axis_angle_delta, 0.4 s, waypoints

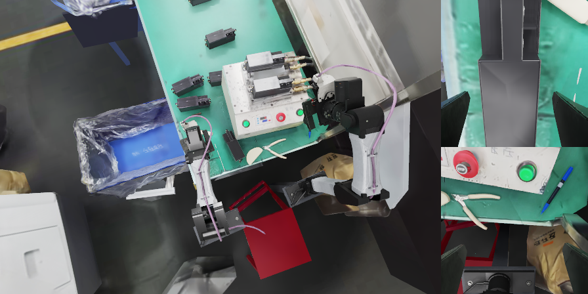R 270 -269 312, 48 0 -88, 3 -100 2, 87. L 365 180 62, 42 -1 -91, -1 -100 1, 76. Camera 172 147 1117, 15 -6 -99, -39 -92 0

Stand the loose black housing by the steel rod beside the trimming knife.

left position: 0.0 0.0 -1.1; rotation: -0.15 0.98 -0.15 1.0; gripper: 7.1
